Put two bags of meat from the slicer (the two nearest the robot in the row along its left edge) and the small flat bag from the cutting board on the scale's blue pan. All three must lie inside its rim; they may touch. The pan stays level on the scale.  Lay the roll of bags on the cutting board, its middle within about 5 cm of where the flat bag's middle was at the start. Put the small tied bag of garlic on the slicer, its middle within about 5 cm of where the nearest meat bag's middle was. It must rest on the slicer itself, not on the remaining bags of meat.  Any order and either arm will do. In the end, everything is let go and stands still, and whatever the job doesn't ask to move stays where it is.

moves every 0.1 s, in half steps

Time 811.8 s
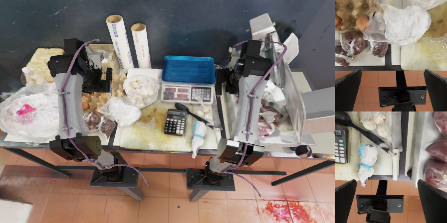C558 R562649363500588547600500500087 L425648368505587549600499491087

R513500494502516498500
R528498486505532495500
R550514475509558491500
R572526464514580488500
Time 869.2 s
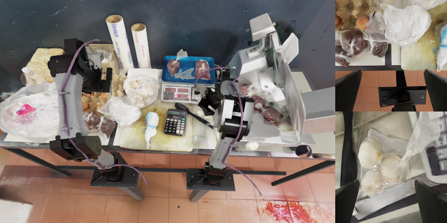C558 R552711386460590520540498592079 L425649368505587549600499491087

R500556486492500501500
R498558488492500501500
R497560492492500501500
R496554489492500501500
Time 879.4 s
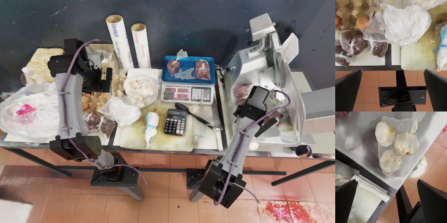C558 R591676341555577533554498416086 L425649368505587549600499491087

hold
hold
hold
hold
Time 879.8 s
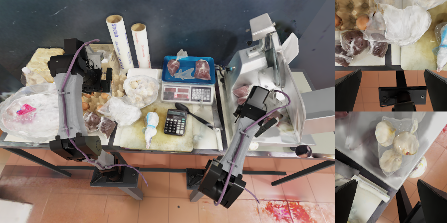C558 R591676341555577533554498416086 L425649368505587549600499491087

hold
hold
hold
hold
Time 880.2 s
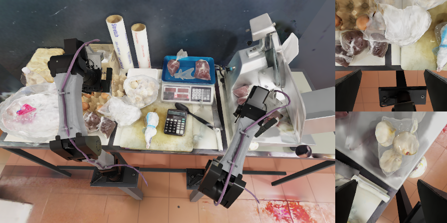C558 R591676341555577533554498416086 L425649368505587549600499491087

done
